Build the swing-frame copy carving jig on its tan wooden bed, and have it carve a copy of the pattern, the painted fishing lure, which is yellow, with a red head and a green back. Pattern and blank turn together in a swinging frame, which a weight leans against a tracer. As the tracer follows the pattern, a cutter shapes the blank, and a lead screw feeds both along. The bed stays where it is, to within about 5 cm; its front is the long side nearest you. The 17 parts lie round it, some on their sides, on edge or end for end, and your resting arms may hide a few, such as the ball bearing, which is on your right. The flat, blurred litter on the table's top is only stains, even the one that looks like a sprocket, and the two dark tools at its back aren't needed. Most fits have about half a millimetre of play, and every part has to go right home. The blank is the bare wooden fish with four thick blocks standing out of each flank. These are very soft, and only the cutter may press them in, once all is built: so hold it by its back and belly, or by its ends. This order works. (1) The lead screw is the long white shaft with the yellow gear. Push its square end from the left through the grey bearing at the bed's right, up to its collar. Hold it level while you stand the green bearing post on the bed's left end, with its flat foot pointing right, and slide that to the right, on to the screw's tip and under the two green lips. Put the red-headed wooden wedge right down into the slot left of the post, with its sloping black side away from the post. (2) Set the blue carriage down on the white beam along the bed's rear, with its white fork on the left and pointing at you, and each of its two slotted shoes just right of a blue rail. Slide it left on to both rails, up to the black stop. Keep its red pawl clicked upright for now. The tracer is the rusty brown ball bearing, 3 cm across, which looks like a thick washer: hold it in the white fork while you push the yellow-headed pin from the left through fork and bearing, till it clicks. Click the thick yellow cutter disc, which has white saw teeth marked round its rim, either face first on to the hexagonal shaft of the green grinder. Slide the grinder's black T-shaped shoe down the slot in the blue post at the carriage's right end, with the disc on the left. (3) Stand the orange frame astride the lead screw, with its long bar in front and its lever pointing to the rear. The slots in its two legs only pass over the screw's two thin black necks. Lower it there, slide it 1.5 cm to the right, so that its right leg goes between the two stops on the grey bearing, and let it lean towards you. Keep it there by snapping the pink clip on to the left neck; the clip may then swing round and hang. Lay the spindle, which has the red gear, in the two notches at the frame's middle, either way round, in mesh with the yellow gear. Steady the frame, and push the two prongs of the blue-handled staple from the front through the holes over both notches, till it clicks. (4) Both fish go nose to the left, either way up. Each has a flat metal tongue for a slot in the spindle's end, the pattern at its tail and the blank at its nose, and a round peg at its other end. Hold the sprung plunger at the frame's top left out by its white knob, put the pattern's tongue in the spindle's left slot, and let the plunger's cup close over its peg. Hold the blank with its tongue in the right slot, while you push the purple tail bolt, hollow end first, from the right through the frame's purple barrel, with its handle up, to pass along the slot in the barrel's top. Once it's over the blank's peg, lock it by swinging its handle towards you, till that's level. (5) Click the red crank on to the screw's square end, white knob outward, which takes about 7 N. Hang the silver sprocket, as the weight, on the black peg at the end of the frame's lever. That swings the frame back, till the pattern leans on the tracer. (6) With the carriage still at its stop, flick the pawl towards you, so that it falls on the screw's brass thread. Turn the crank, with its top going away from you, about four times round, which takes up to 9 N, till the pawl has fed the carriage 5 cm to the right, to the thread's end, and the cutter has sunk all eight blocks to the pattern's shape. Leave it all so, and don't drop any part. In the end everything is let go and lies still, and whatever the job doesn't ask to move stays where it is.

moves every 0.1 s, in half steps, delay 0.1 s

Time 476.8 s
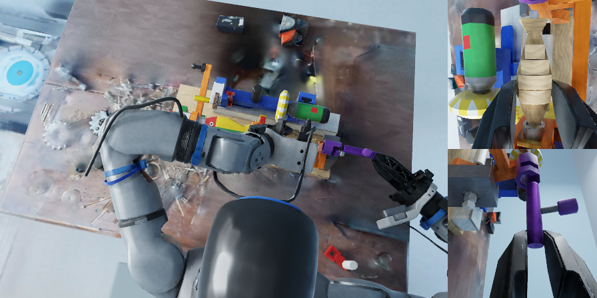C572 R569680304429500570498400498014e589665238 L530682313553575540483555418027e468634298

R494506499
R492506499
R492504501
R492504501
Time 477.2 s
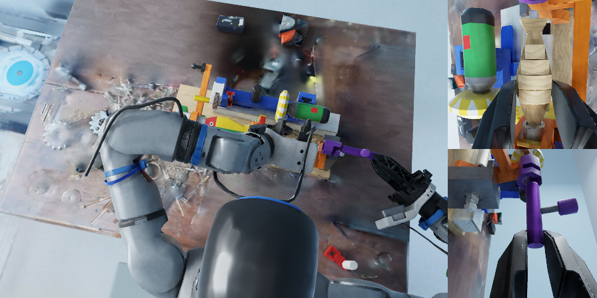C572 R569680304429501570497400498014e589665238 L530682313553575540483555418027e468634298

R492504501
R492504499
R492504499
R486504500
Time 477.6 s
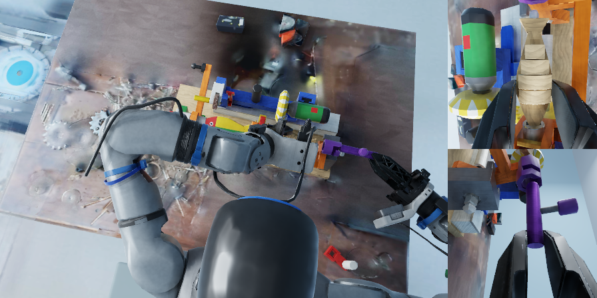C572 R568680304429501571497400498014e589665238 L530682313553575540483555418027e468634298

R482504503
R484504500
R500500500500500500490
R500500500
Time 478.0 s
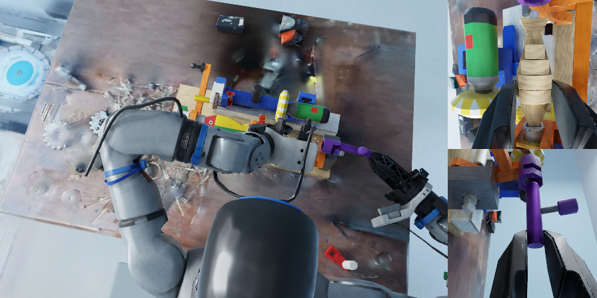C572 R568680305431501572497400498014e589665237 L531682313553575540483556419027e468634298

hold
hold
hold
hold
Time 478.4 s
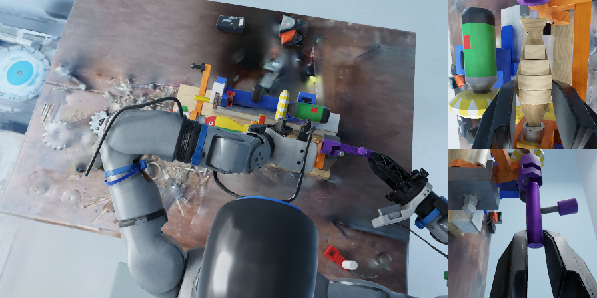C572 R568680305430501571497400499014e589665237 L530682313552575540483555418027e468634298

hold
hold
R500500500
R504500499
R503506495498498502490
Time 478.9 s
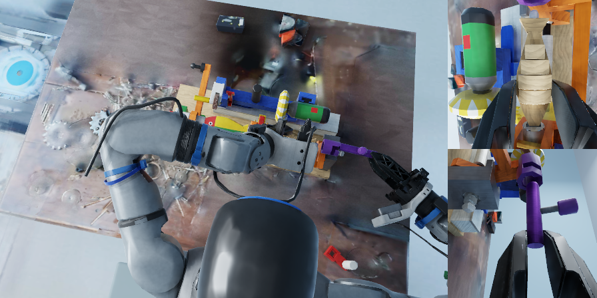C572 R568680305430501571497400498014e589665237 L530682313552575540483555418027e468634298

R503510493496496503490
R501512494
R499508496
R500506498
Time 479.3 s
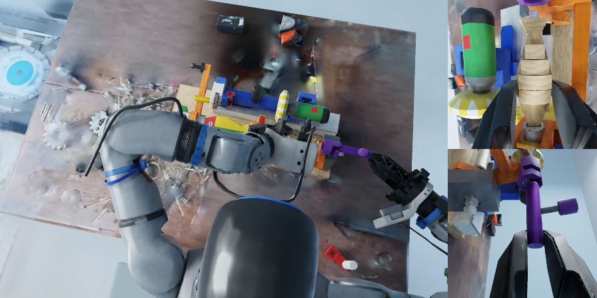C572 R568680304428501570498400499014e589665238 L530682313552575540483555418027e468634298

R500504500
R502504500
hold
hold
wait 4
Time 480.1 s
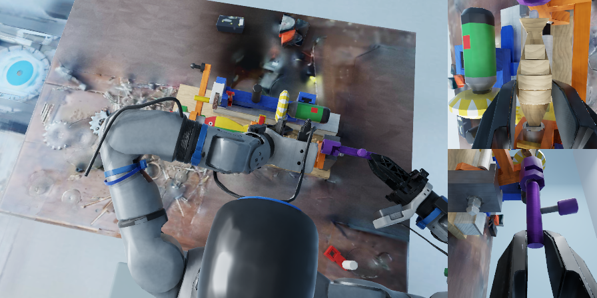C572 R568681304428501570498400500014e589665238 L530682313552575540483555418027e468634298

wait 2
R498500498 L498500500500498502490
R498500498500502500490 L496500501
R496500499 L496502501
R494496501 L496500503
R494496501 L496500503
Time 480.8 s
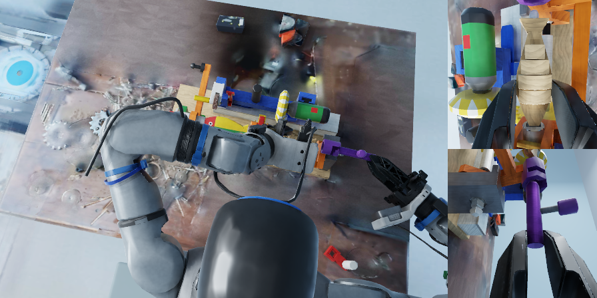C572 R567682304429502570498400501014e589665238 L530682313552575540483555418027e468634298

R494496501
R492498503
R490498503
R488498504
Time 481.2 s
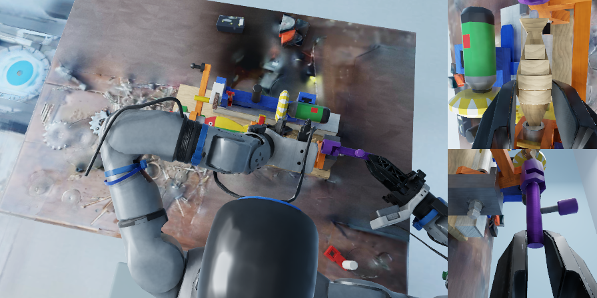C572 R566681304429501570498400500014e589665237 L530682313552575540483555418027e468634298

R488500502
R488498502
R486500502
R486498504
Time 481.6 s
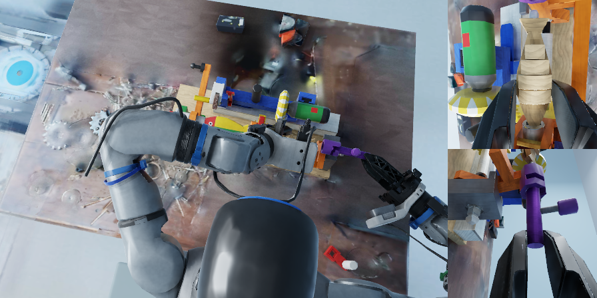C572 R565681304429501571498400500014e589666237 L530682313552576540483555418027e468634298

R486500504
R490500502
R490500502
R488500502
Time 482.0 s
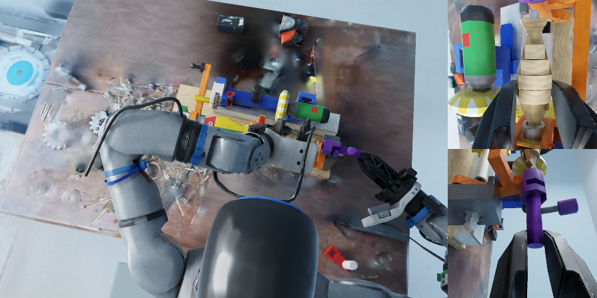C572 R563681305429501570498400500014e588666236 L530682313552576540483555418027e468634298

R486500502
R486500502
R486500502
R488500502
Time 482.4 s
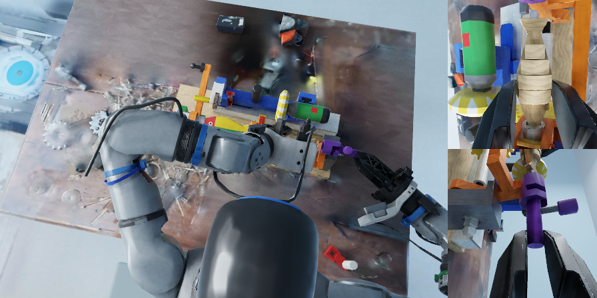C572 R561681305429501570498400500014e588667236 L530682313552576540483555418027e468634298

R488500502
R488500502
R488500502
R490500502
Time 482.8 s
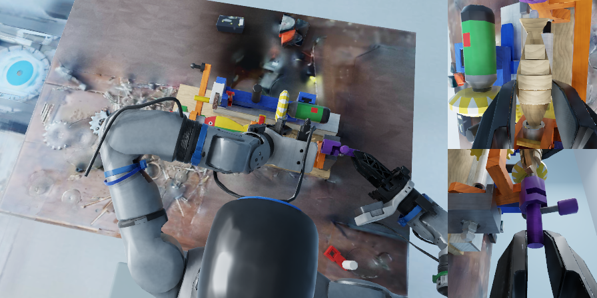C572 R560681306429501571498400500014e588667236 L530682313552576540483555418027e468634298

R500500500500500500490 L500500500
R500500500
hold
hold
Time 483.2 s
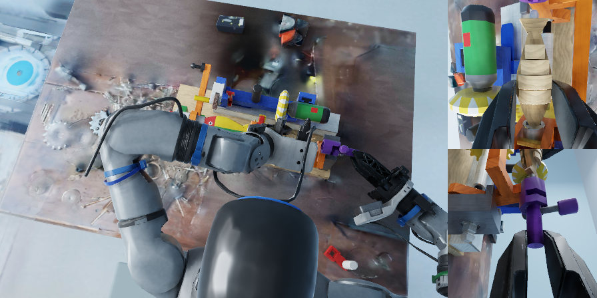C572 R560681306429501571498400500014e588667235 L530682313552576540483555418027e468634298

hold
R500500502496500501490
R500500502492500501490
R498500502492500501490
R498498500494500501490
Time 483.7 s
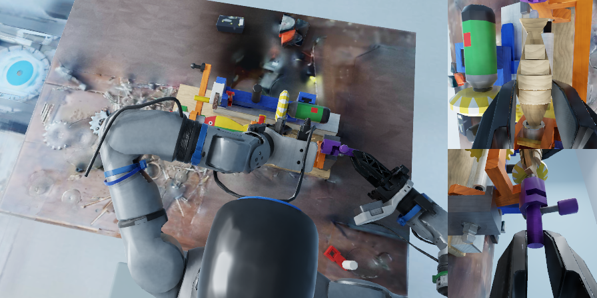C572 R560681306429502571499400503014e588667236 L530682313552576540483555418027e468634298

R494498501
R492498501
R492500501506498497490
R490500500512498496490
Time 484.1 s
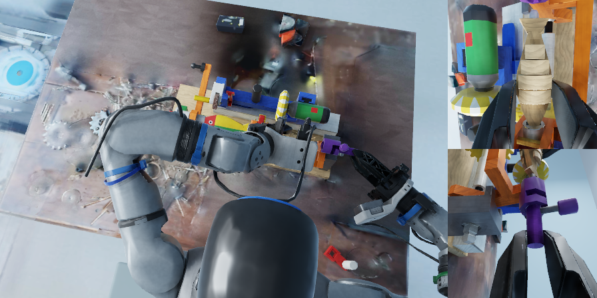C572 R560681306430503571500400504014e588667235 L530682314552575540483555418027e468634298

R490500500508498497490
R492500501
R492500499
R496500501
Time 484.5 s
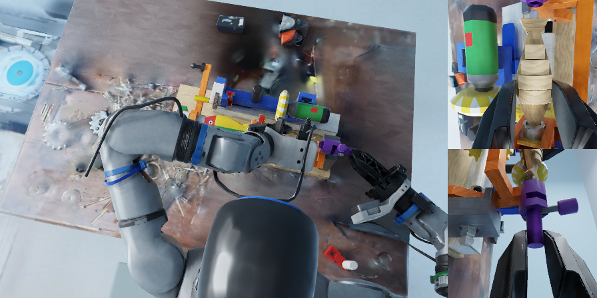C572 R559681306430502571499400501014e588667235 L530682314552575540483555418027e468634298

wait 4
R496500501
R494500501
R492500499
R492500499
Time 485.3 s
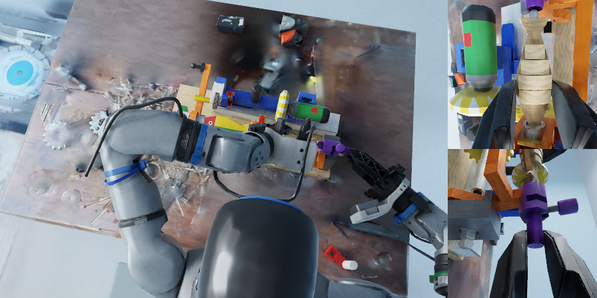C572 R558681306429502571498400501014e588668235 L530682313552576540483555418027e468634298

R492500499
R492500499
R492500499
R492500499498498500490
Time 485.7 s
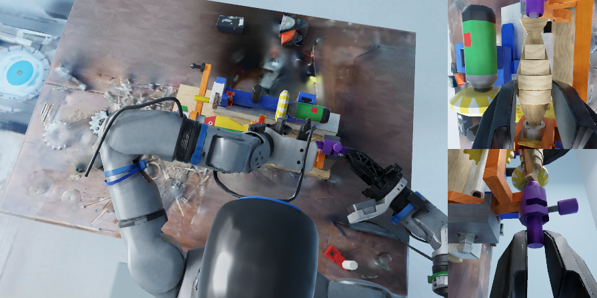C572 R557681306429502571498400501014e588668235 L530682313552576540483555418027e468634298

R492500499
R491500497
R493498497
R493498497
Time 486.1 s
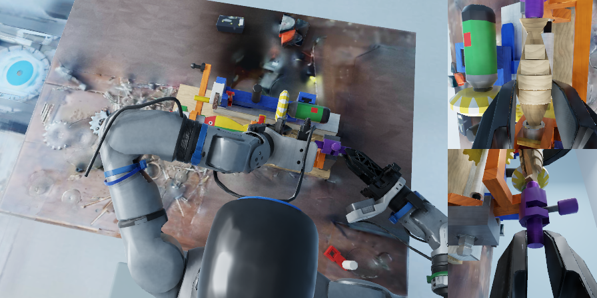C572 R556681307430502571498400501014e588668235 L530682313552576540483555418027e468634298

R493500497
R493500497
R495500497
R495500497
R493500497
R493500497
R493500497
R495500497
R495498495508498499490
R493498495516500496490
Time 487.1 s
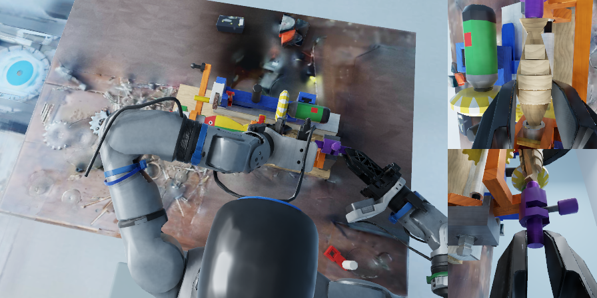C572 R556681307430502571498400501014e587668235 L530682313552576540483555418027e468634298

R493500495529500492490
R495498495537500490490
R495500495543498489490
R493500495543498487490
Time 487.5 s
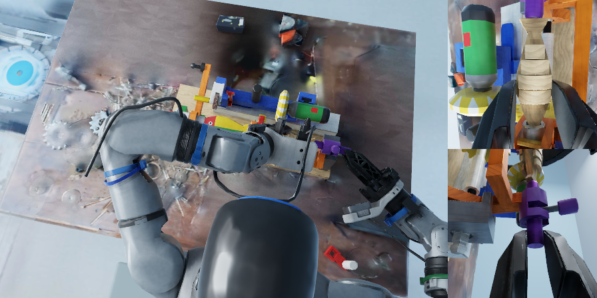C572 R556681306431493572495401485014e586672234 L530682313552576540483555418027e468634298

R493500495545496487490
R493500495545496487490
R493502495545496489490
R493502493543496489490
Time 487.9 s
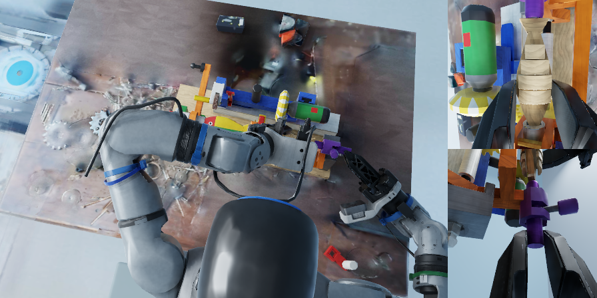C572 R556681306430479568489409460014e583676236 L530682313552576540483555418027e468634298

R493502493539496490490
R493502493535496491490
R493502493523496494490
R493502495512496496490
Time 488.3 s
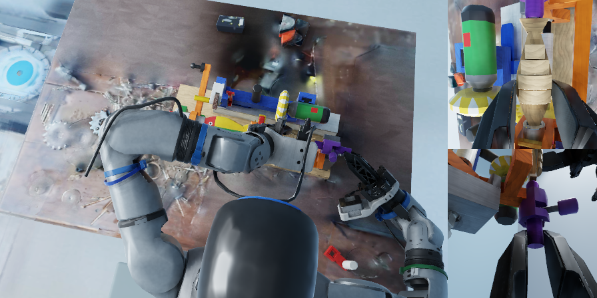C572 R556681306429468562484421441014e581679239 L530682313552576540483555418027e468634298

R491502495504496497514 L500500502502500500514
R491502495500496500511 L500500502502500500510
R493502495500496500508 L500500500500500500507
R493502497
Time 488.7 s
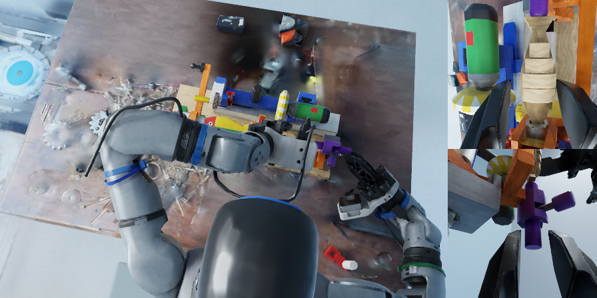C572 R556681306428466561484423438023e581679239 L530682314552575541483556419037e468634298

R493502497
R493502497
R493502497
R493502497
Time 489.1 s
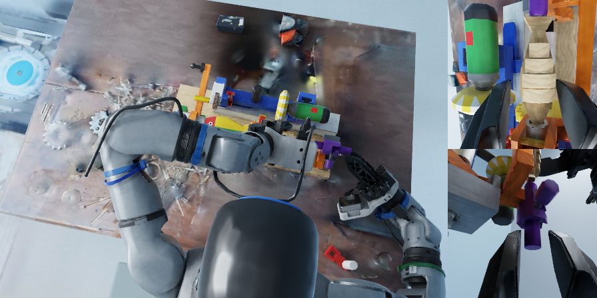C572 R556681306428466561484423438023e581679239 L530682314551575541483556419037e468634298

R493502497
R493502497
R495502497
R498504498
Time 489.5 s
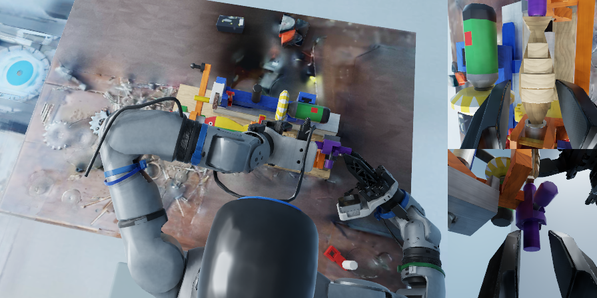C572 R556681306428466560485423438023e581679239 L530682314551576541483555418037e468634298

hold
hold
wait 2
R527500490496502501500 L486478490
R556500479494504501500 L470454478500500498500
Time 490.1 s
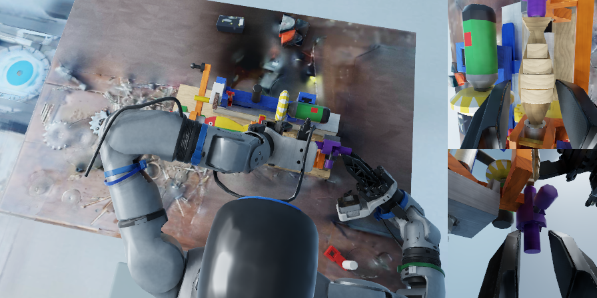C572 R556682305427467560485423438023e581679239 L530682313552576540483555418037e467633297

R554500484481510505500 L465436481498504484500
R538498494469518511500 L469438484492508475500
R516498502462518514500 L482442501488510463500
R511494504462516514500 L493448505488514459500
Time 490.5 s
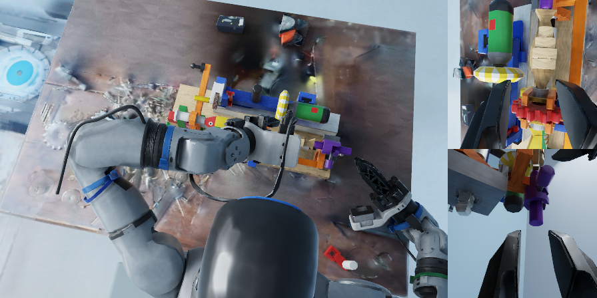C572 R563684303432474569483414452023e583676235 L523672312559571538489553416037e456631291

R509496507461514512500 L492452515487512457500
R507500507460514514500 L489448522487510457500
R505502507460512514500 L484450531485508458500
R505504507458510515500 L479452536485508456500
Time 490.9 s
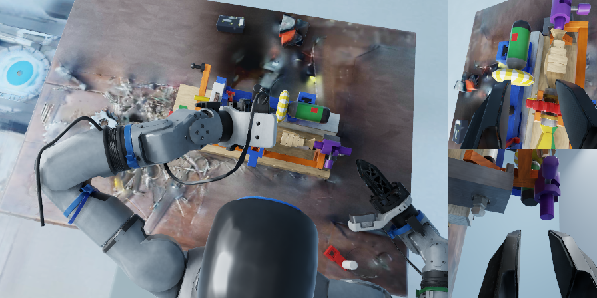C572 R564685303440489579486404476023e584673229 L521664314577558528498546411037e446636285

R505506507458508515500 L470456545483506456540
R505508507458508515500 L461458550481504458540
R505508505462506514500 L452470556480500465529
R503508504464506514500 L444480559479496471510e494528503
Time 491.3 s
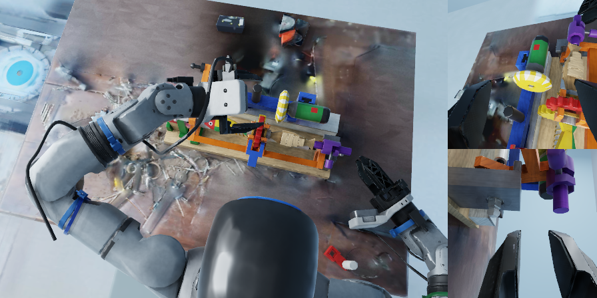C572 R565687304445506583493400502023e585670228 L515658322589541520506534406073e442640282

R501508504468504513500 L444490557480494475500e499528506
R501508504471504510500 L442492555485490480500
R501508504471504508500 L441494553492488485500
R501508506471504508500 L437510552488486490500
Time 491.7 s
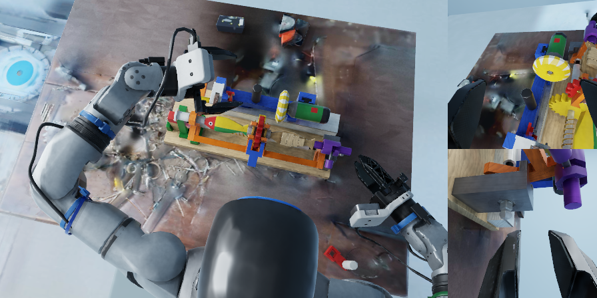C572 R565689305446519582499402522023e587667228 L505659332593532520514521403078e441644283

R501504504479504507500 L457508535491490493500
R503504504479504507500 L454516531491490495500
R503506504477502508500 L448526530491488497500
R503508506473502508500 L435534538492482499500
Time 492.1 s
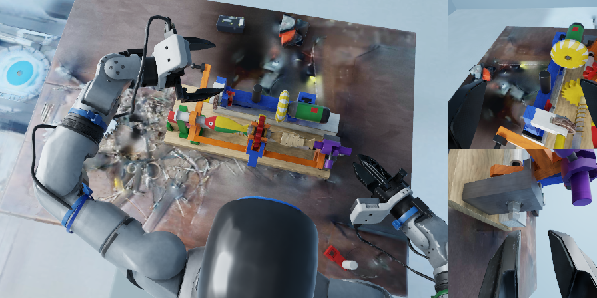C572 R564691305446528579503406535023e588664229 L496661339592531525521516404078e442646283

R503504504481502507500 L456522527494488499500
R507506503479504505500 L453524523494486499500
R505506503475504506500 L447532522494484501500
R503506506471504508500 L433542526494480501500
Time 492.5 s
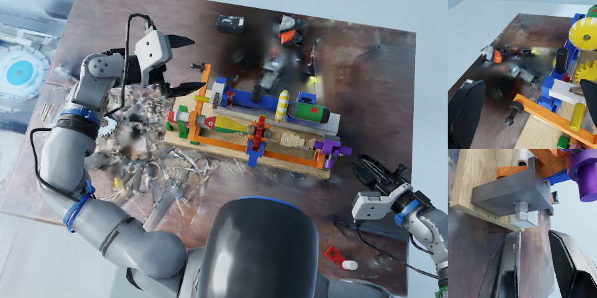C572 R564692306445537575506412548023e589662231 L487667344589533532529512405078e442648284

R501502504479502507500 L452528519496486501500
R501502504479502507500 L451528514498484500500
R503504504477502506500 L443534511496482501500
R503504506471502507500 L431544511496478501500
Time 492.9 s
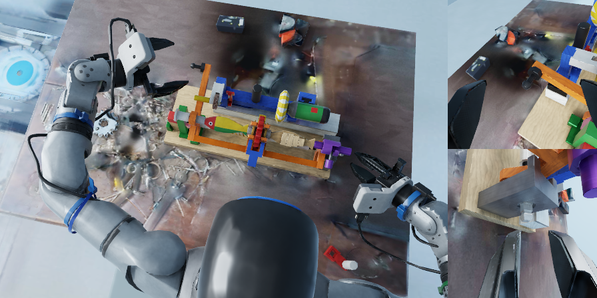C572 R564693307444545570510420559023e590660233 L478673347585535539538510408078e442650284

R505504503479502505500 L447526510498484500500
R505504503479502505500e500502510 L450528504498484500500
R507506503475502506500 L443536499496482501500e492524487
R503500508473502508500 L429546497496476501500e489528483
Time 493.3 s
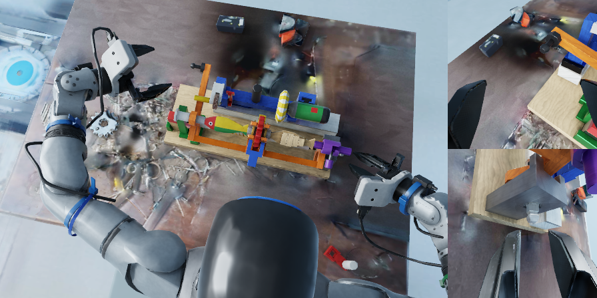C572 R563694307442553562512430571023e591659236 L468680348580537547547509412078e441653283

R505498507481502507500 L446520502502482500500
R505504503479502507500 L451514497502482500500
R505502503477500506500 L444526488498480500500
R503500506471500508500 L431538482496476499500
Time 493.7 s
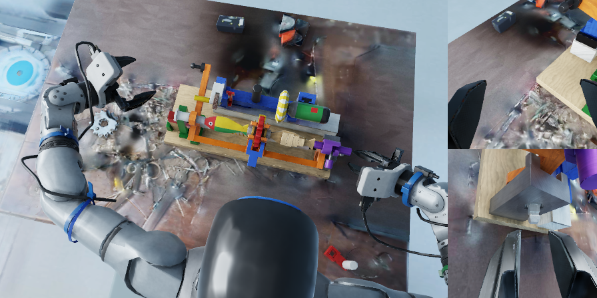C572 R563694308440558554514440579023e591660239 L459687346574540554556507418078e440657281

R503502504479502507500 L448520492500482498500
R504502501488502504500 L447518484498478500500
R504500501 L443526474494476499500
R505496503 L436534463490474500500
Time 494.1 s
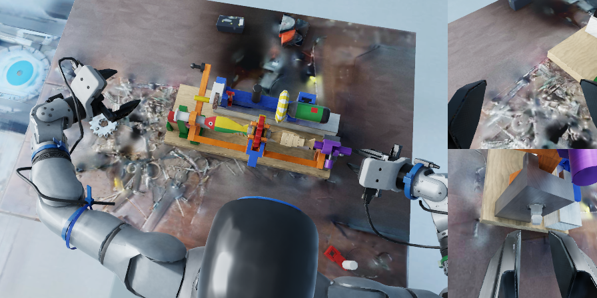C572 R563695308438562547515450585023e591660242 L449693343567542561566505425078e438658277

R505494503 L457516480496482499500
R505494503 L453514473492478501500
R505494503 L450520465488474504500
R505494503 L447524460486472504500
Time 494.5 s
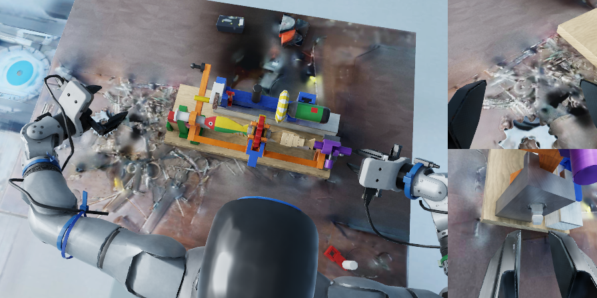C572 R563695308437562547515450586023e591660242 L441697338559546567575501433078e435657273

R505494503 L462520463486476504500
R505494503 L466516465485476506500
R505494503 L471514466485478506500
R505494503 L475514471487482506500
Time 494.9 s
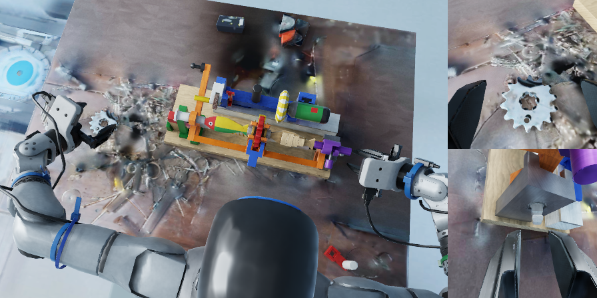C572 R563695308437562547515450586023e591660242 L435701332548553570583499444078e433652268

R505494503 L478514473487484506500
R503494504 L478512475487484508500
R503494504 L480512477487484506500
R503494504 L483512478489486506500
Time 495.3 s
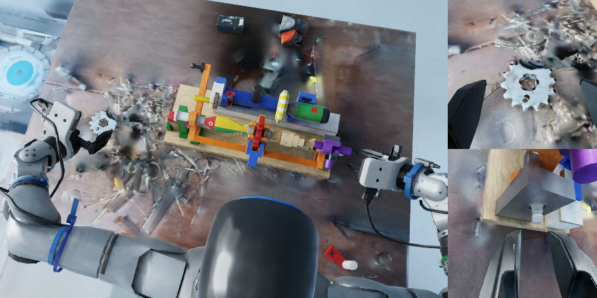C572 R563695308438562547515451586023e591660242 L433702328541558570587498451078e433648266

R503494504 L483512480489488506500
R503494504 L483510480489490506500
R503494504 L481510479489488506500
R503494504 L481510481491490505500
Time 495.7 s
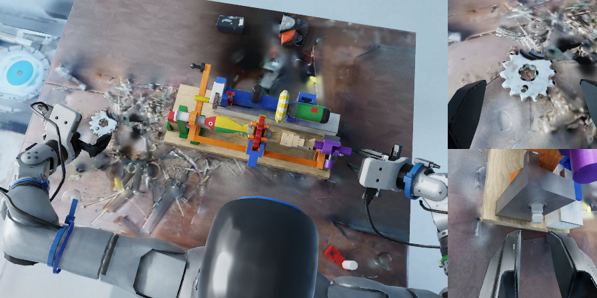C572 R563695308438562547515451586023e591660242 L432703326536562570589498455078e433645266

R503494504 L483508484493492505500
R502496502 L486506488495494505500
L486506488494494503500
L486506488494496503500
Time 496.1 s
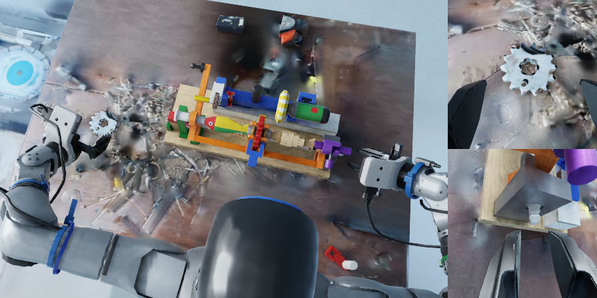C572 R563695309437562547515450585023e591660242 L431703325534564569590498457078e433644265

L486506490496496503500
L486506490497496505500
L484504490497496505500
L486504490496496503500
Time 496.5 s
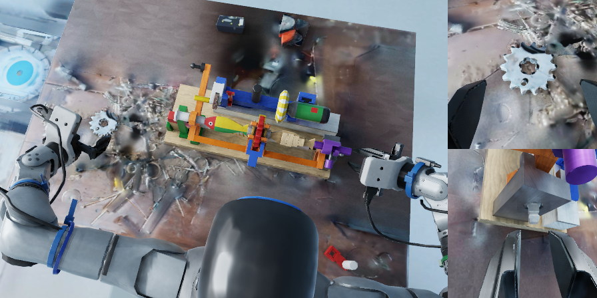C572 R563695309438562548515450585023e591660242 L431703325534564569591498458078e433644265

L486504490494496503500
L486504490496496503500
L486504490496496503500
L487502492
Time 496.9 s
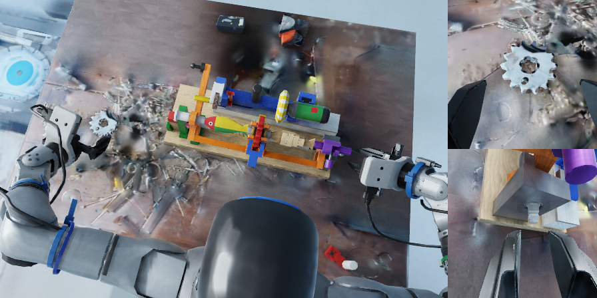C572 R563695309438562548515450585023e591659242 L431703325533564569591498458078e433644265

L486504490496496503500
L486504490495496505500
L486504490495496505500
L486506490494498503500
L487504492
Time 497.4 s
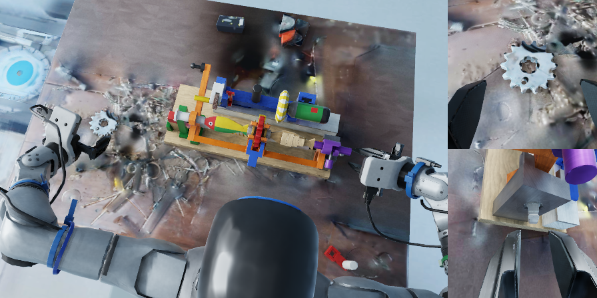C572 R563695309438562548515450585023e591659242 L431703325533564569591498458078e433644265

L487504492
L489504494
L489502494
L489504494
L489502494
L489502494
L489502494
L489502494
R491506505498500500500 L489502494
R483510511496500503500 L489502494
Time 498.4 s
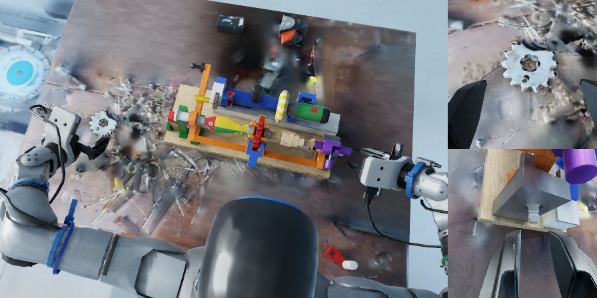C572 R564695309438562548515450585023e591660242 L431704325533565569591498458078e433644265

R478512514 L489502494
R479516507494498501500 L491502493
R484512504 L491504495
R486512504 L493502497
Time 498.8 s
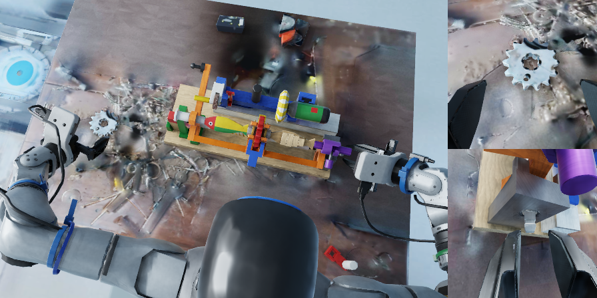C572 R561696311437562547517452586023e590661244 L430703325533565568591498458078e433644265

R484514504 L495502497
R485514506 L497502496
R490510503
R494506503 L498502498
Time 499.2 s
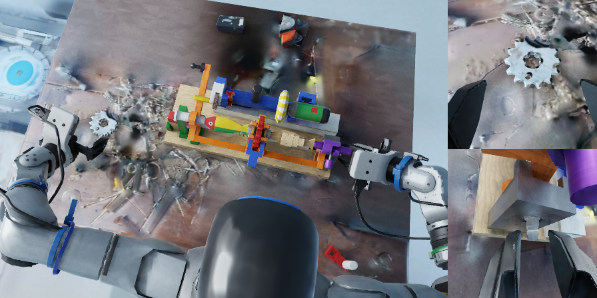C572 R559697312437562546516453586023e590662245 L430704324532565568591499459078e433644265

R496504501500500498477
R496504501500500498477 L497502496
R496502503500500500490
R496502503502500500491
